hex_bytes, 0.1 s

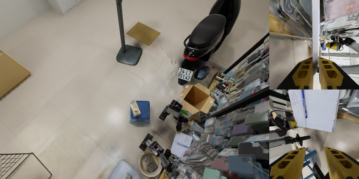R 389 1700 -8, 46 60 66, -17 78 -60, 46. L 541 1726 202, -18 30 -94, -27 -93 -25, 10. Camera 1801, 0 91 42, 100 0 0

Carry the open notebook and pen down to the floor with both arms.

80984E7EE81582583389A7D77FF7EB800800800F02
